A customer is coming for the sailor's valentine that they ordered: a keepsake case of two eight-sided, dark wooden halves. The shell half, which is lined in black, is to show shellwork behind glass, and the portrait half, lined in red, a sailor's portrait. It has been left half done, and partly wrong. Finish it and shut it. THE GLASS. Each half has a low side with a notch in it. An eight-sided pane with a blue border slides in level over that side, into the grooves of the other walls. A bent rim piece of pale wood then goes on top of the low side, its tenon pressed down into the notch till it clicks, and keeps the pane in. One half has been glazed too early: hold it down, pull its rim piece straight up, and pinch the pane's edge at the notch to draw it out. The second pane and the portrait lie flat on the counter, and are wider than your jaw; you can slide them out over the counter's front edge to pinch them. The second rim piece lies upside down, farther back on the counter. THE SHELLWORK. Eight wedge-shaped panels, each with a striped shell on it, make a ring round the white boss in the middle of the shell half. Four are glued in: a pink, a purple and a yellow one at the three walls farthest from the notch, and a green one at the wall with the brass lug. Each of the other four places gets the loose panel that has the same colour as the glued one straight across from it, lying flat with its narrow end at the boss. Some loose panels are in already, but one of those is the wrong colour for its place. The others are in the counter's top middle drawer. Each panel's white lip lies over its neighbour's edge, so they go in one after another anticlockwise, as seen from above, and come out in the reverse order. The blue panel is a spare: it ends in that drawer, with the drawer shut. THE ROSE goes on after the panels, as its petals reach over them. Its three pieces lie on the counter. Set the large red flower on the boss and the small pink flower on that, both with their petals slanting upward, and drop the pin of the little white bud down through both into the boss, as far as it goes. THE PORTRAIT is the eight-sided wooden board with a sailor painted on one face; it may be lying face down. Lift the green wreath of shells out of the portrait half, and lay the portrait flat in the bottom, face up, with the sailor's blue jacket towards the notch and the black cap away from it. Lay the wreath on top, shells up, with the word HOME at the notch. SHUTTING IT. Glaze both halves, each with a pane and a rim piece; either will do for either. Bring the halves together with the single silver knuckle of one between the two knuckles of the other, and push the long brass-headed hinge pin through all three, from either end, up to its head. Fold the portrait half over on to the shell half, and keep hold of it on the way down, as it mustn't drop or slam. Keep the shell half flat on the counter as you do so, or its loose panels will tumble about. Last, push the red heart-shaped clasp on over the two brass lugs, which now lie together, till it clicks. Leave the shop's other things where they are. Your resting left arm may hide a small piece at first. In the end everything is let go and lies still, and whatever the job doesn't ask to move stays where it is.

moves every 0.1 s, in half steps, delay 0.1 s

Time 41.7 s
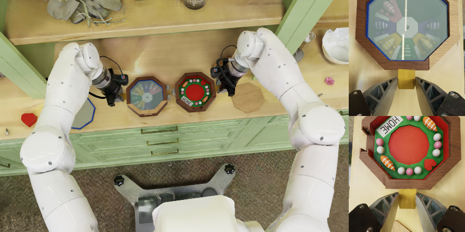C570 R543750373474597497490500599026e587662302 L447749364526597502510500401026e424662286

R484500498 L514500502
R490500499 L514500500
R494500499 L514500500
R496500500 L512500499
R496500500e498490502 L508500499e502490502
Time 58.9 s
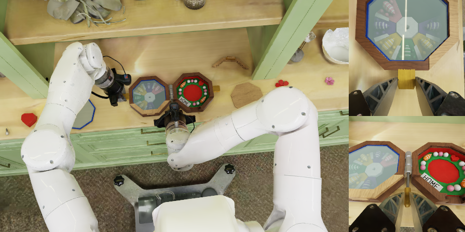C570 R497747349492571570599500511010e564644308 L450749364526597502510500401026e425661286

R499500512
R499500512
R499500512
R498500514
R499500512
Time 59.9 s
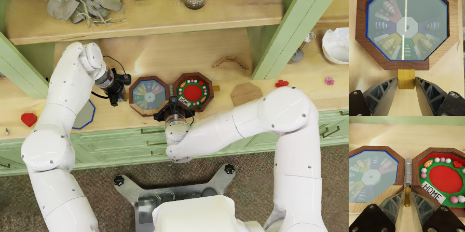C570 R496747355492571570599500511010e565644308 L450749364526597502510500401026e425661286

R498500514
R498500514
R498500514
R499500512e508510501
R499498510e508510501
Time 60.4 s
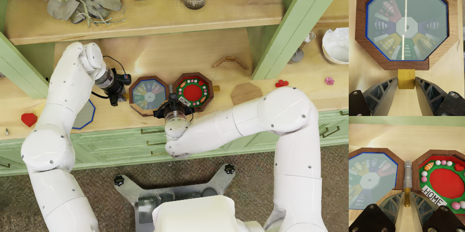C570 R496747357492571570599500511010e565644308 L450749364526597502510500401026e425661286

R497498508
R497498506
R497498506
R497498506
R497498506
R497498506
R497498506
R499498506502498500514
R497498506502498500511
R500498504500500500507
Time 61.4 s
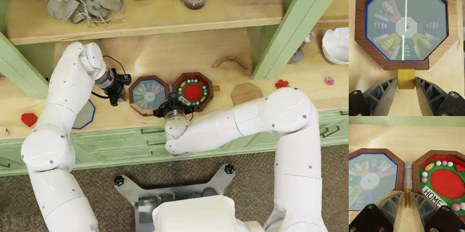C570 R496747358492571570599500512016e566645308 L450749364526597502510500401026e425661286

hold
hold
hold
R506476483
R508450465
R527450475494488497500
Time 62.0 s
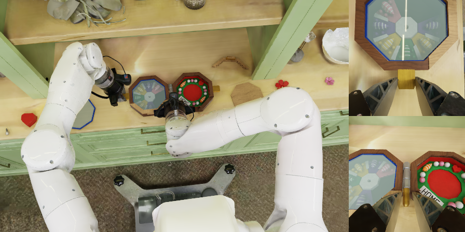C570 R497744356493571570599500511020e569644307 L450749364526597502510500401026e425661286

R553466494490478495500
R593482516485472490500e627468460
R608494524481464488500e635476444
R619498533481466488511
R619498533481464486511
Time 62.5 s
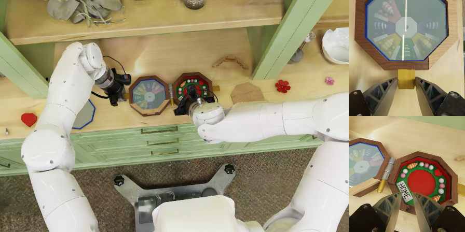C570 R514739356481580556593495537023e592635298 L450749364526597502510500401026e425661286

R621496537481466486511
R622494540481468488506e557504456
R622496540481466488500e539510470
R618498539481466488500
R615510535481468486500
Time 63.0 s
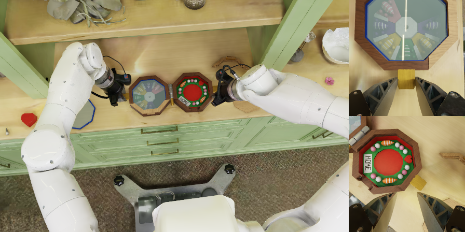C570 R543739363475591532572495569035e606633288 L450749364526597502510500401026e425661286

R611520534483470486500
R591528528485474488500
R578532523487480491500
R551526514493488493500e480520520
R535518508496494496500e491518511
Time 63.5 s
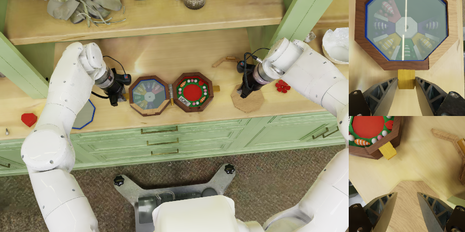C570 R565744370478597514553499585035e600633293 L450749364526597502510500401026e425661286

R508508501
R502502502
R498502498
R500502498
R500502498
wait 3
R477516512 L500500500500502500517
R455530527498498498500 L500500500500502500517
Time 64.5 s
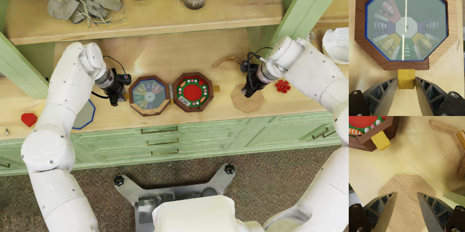C570 R568746371479597513551500586035e598636295 L450749364526597502510500400027e425661286

R462522520 L500500504502500500514
R468522519 L498470504502498500500
R463526526 L502440502500496500500
R464522518 L503446506
R483516508 L532470505498492498500
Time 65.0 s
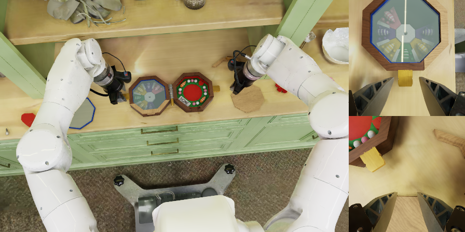C570 R558752377480597512550500587035e590641301 L451743364526596502511499401041e424658286

R496516504 L556484500492484495500e515484510
R494514501 L562484501495486493500e517482510
R496514502 L554492502496486498494
R496512504 L562498501494482495494
R498514504 L576498500493482493500
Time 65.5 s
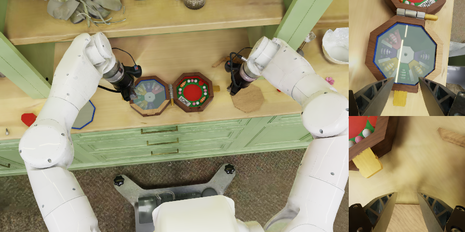C570 R557756377480597511550500587035e587644302 L464739364530595501525493403038e427655288

R496508504 L548500499494490495500
R502506496 L548502501496490496489
R507504491 L558502502494480495489
R509504489 L577502498493480493494
R509504491 L553502498494490495500
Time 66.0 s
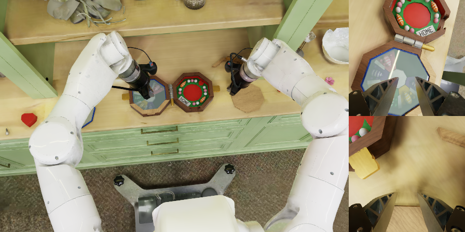C570 R557757378479597512550500587036e588645302 L479739364535594501539486409027e431657290

R513504489 L550502499494490495494
R519504488 L560500503493482493494
R524504486 L574500500493480493500
R517504490 L548502499496488496500e515500506
R519504488 L550502499496490496500e517500506
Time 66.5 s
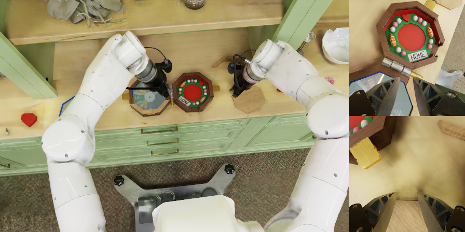C570 R560757376479597512550500587036e590644301 L495738363540592500551478417021e437660292

R524504486e523502488 L556502502494482495500
R528504483e528502487 L574500500493480493500
R513504487 L551504497494490495500
R514504485 L550506499495490493500
R520504484 L558512502495482493500
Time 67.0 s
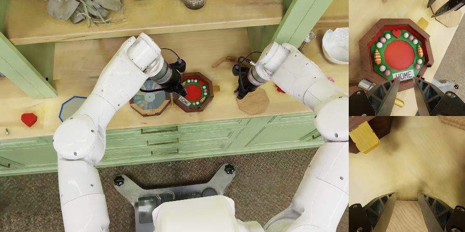C570 R564757374479597512550500587036e594644299 L509739363544590500560471425021e443662294

R526504483 L562516501494482497500
R532504481 L559518498494482499500
R537504478 L558522502494482497500
R537504476 L540518500496488498500
R537504476 L526514499496492498500
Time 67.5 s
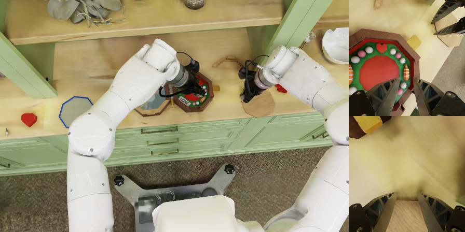C570 R570757370479597512550500587036e599642296 L525742363549587503569464438021e450660295

R537504478 L510506501e516486504
R539504478 L502504502e514480504
R535504478 L489502507
R528504479 L495500506
R524504483 L497500506
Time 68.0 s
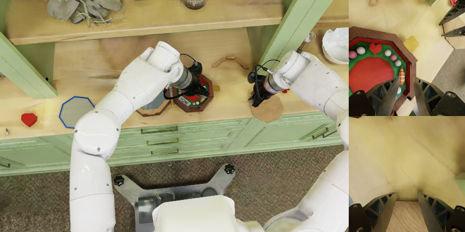C570 R578757366479597512550500587036e604641292 L527744362549587502570462440021e452658296

R516504486 L497500506e510482503
R513504487 L498500504e512478503
R513504487 L494500501
R517504488
R518504486
